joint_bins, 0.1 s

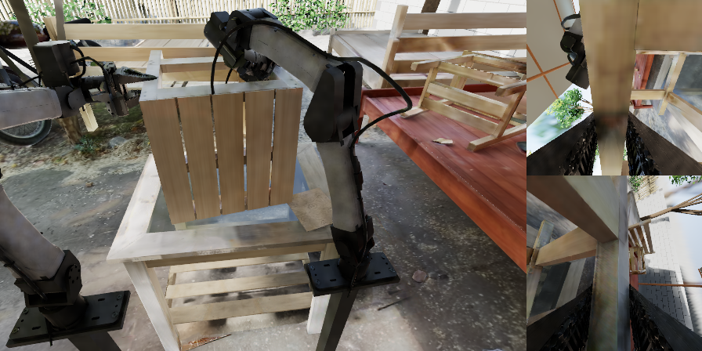R joints 35 112 129 -78 63 -11, 416 -194 367, 70 -59 -40, 5 -52 85, 43. L joints -5 84 68 12 79 94, 329 111 373, 8 -100 -1, 2 1 -100, 32. Camera -345 -37 581, 79 -14 -59, -17 -99 0

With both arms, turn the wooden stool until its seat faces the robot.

128 127 122 131 126 129 0 128 129 125 131 128 129 0
